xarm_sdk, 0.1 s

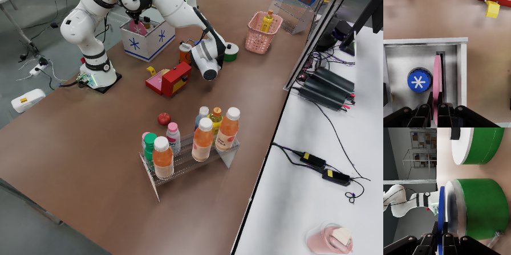R 426 -58 119, -48 86 -19, 7 -18 -98, 8. L 28 -190 226, 1 1 -100, 1 -100 -1, 8. Camera 867 -1152 877, -24 54 -81, 88 47 5
right.set_servo_cartesian([425.8, -57.6, 119.1, -100.9, 1.3, 29.1])
right.set_gripper_position(76)
left.set_servo_cartesian([27.7, -190.3, 226.1, -179.3, -0.5, 0.6])
left.set_gripper_position(75)

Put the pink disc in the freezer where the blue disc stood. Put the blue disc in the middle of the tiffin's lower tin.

right.set_servo_cartesian([432.6, -51.0, 112.8, -99.4, 0.3, 29.1])
right.set_gripper_position(1)
left.set_servo_cartesian([27.4, -193.7, 218.1, -180.0, -0.3, 0.8])
left.set_gripper_position(0)
